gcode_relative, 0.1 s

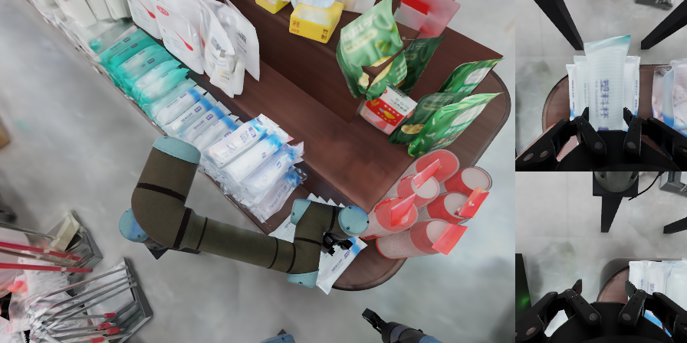R 352 -428 240, 0 0 -100, 0 100 0, 88. L 469 -129 232, 0 0 -100, 0 100 0, 71. Camera 236 -54 1188, 22 29 -93, 71 -71 -5

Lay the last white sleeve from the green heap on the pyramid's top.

T2 G91 G1 X-0.2 Y0.1 Z6.6 A0.0 B0.0 C0.0 S81.5
